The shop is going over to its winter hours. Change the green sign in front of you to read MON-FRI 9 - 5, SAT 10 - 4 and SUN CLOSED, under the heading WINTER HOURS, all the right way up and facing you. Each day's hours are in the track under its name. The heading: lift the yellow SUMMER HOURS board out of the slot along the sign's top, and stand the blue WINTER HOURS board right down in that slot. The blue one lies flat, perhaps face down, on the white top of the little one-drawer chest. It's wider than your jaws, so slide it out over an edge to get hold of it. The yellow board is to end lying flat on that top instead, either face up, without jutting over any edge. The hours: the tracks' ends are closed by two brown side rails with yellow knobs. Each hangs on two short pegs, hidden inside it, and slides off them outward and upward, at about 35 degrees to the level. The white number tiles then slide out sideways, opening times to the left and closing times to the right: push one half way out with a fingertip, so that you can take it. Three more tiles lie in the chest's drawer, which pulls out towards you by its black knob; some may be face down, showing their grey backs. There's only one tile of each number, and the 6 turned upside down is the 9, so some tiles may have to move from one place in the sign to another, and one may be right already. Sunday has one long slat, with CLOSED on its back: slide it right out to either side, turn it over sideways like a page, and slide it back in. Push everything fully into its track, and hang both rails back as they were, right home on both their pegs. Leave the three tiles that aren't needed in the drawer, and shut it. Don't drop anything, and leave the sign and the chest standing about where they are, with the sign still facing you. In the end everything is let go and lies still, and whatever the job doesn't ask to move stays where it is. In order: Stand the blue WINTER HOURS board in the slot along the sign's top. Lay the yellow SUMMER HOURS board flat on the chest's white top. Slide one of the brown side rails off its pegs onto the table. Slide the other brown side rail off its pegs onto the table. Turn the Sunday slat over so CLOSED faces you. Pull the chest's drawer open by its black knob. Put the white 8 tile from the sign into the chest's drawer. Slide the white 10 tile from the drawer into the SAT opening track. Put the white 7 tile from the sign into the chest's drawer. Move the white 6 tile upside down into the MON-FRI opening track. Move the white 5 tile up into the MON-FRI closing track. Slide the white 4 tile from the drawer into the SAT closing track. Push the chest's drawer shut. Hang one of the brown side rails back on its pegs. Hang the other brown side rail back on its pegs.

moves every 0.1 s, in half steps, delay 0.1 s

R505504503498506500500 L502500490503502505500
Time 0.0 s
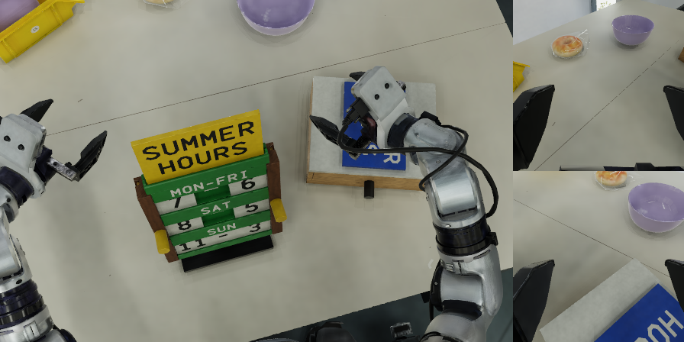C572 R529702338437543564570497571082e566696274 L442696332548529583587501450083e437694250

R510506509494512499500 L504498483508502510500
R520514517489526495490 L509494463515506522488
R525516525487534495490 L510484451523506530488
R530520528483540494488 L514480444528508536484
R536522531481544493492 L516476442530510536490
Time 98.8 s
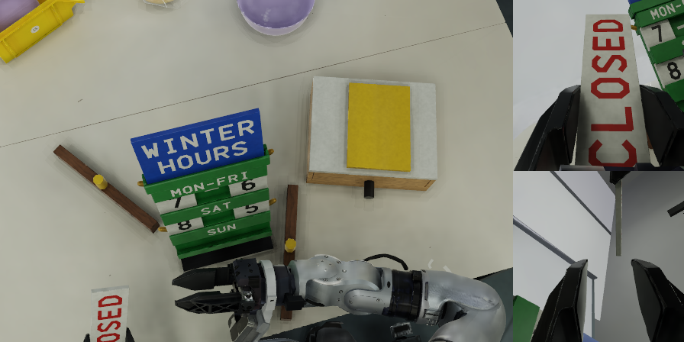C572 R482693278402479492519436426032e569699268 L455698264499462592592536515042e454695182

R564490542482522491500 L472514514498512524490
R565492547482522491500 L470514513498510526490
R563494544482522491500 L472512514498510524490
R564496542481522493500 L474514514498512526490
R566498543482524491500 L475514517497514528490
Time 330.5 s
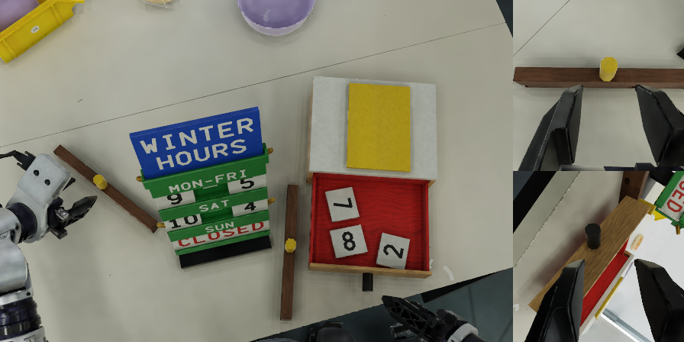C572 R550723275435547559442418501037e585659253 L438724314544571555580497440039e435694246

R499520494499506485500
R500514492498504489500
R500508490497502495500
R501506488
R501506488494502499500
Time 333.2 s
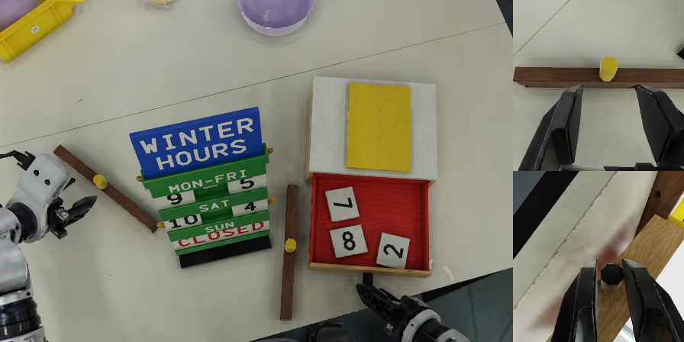C572 R542732280438551560438422503015e587671254 L438724314544571555580497440039e435694246

R505502505501502496485
R505502505501502496485
R503502503500500498485
R505502512
R505502520
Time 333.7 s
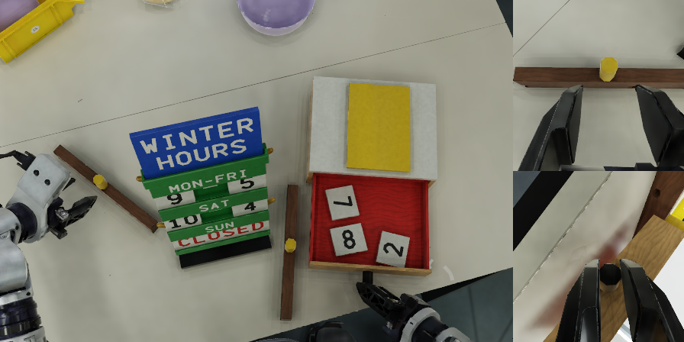C572 R542732281439551560437422502015e586671255 L438724314544571555580497440039e435694246

R507500541
R508502553
R509502564
R508502568
R510502570
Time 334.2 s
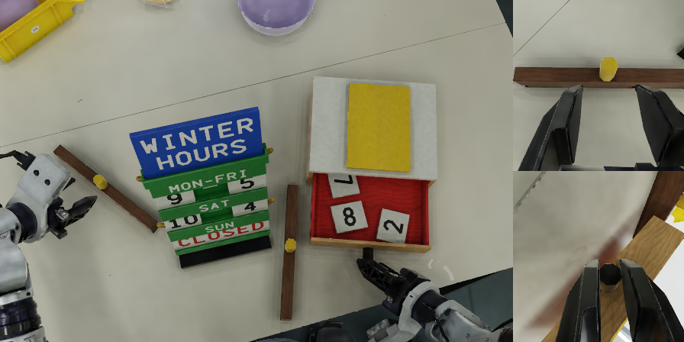C572 R543732293439551560437423502015e586669257 L438724314544571555580497440039e435694246

R510502570
R508502570
R507502572
R507502572
R506502569
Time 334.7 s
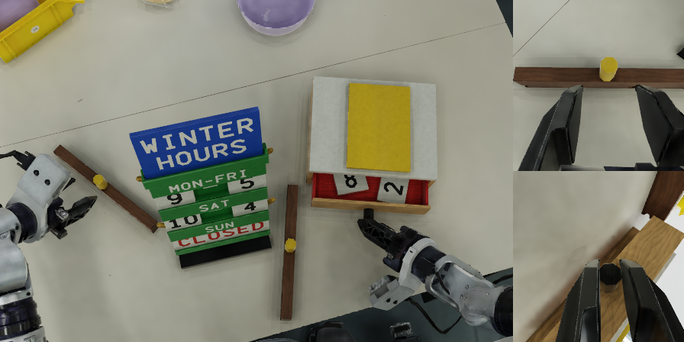C572 R544732308438551560437422501015e584670260 L438724314544571555580497440039e435694246

R505502555
R504502542
R505502532
R504502526
R502504517
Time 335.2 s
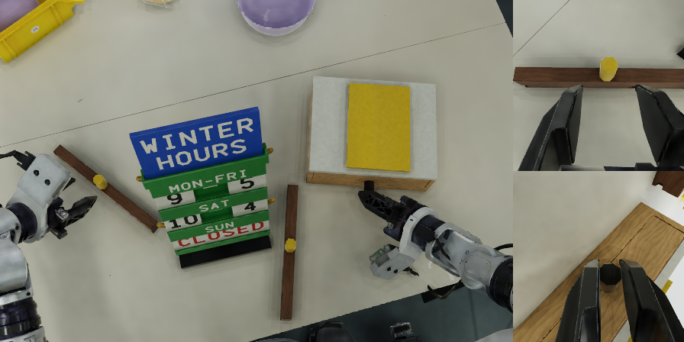C572 R545732315437551558438422501015e583672263 L438724314544571555580497440039e435694246

R502504517
R503504513500506498523
R503502513500506498523
R502500511500504500518
R498494510
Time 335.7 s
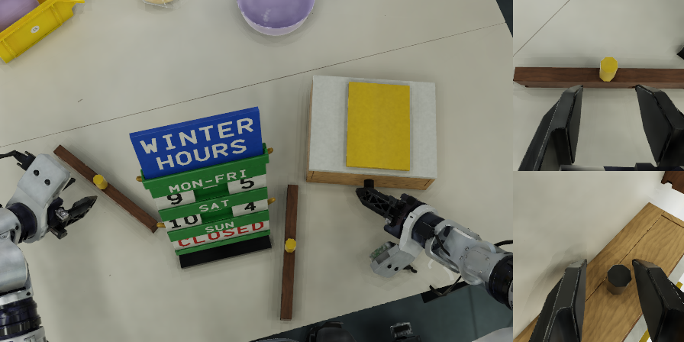C572 R545733316439553559436423503036e583673264 L438724314544571555580497440039e435694246

R496494507
R496494507
R497494505
R502490499
R506486491
R515478481
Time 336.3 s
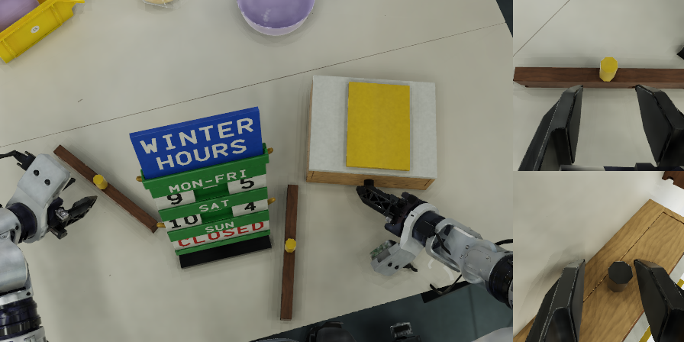C572 R547733316440554560436424504037e583672263 L438724314544571555580497440039e435694246

R514474475
R512472474
R508478477
R503484486
R502486490
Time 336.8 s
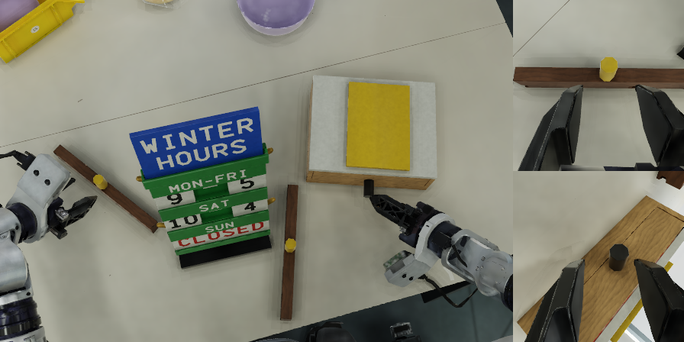C572 R550729312440553560436423504037e584667260 L438724314544571555580497440039e435694246

R505486489
R507486487
R507486487
R505486487
R505488489
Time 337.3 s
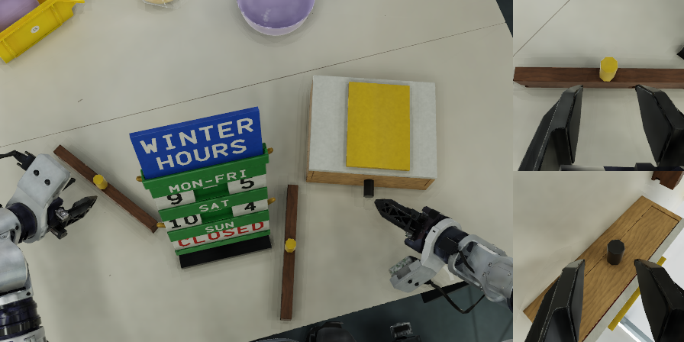C572 R552728310440553560436423504037e584665259 L438724314544571555580497440039e435694246

R502490492
R501492496
R499494498
R499496498
R499496498
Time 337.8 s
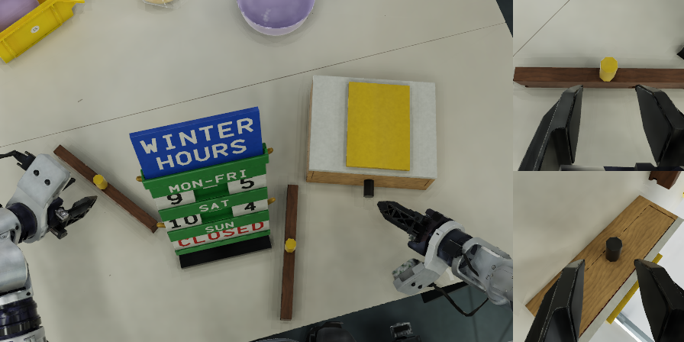C572 R552727309440553560436423503037e584664258 L438724314544571555580497440039e435694246

R499496498
hold
hold
hold
hold
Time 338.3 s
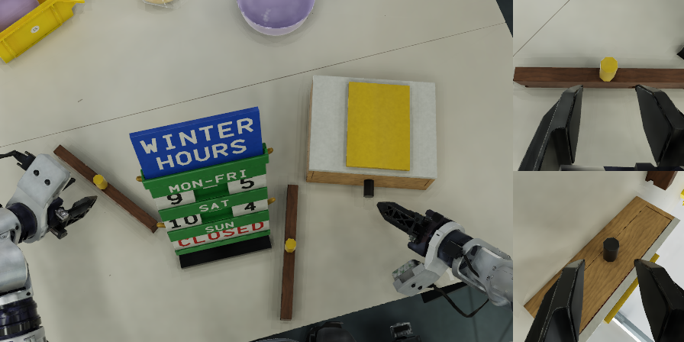C572 R552726309439552560437423503037e585665257 L438724314544571555580497440039e435694246

Re507510487
Re516526467
R492486515506498499500e522544450
R480460538520494503500e522556442
R486450548522496501500e519562441
R498462534517496498500e508564449
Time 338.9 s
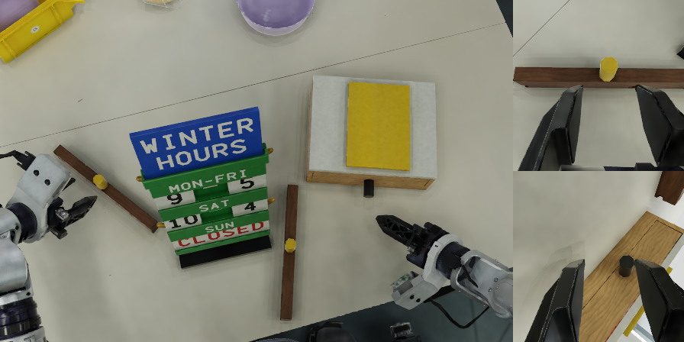C572 R551729307439553559439421506037e588673249 L438724314544571555580497440039e435694246

R506482516507498496500e501566453
R512496503502500492500e494568457
R515498499500500492500e487570462
R516498500500502492500e479570468
R515500499e481558477
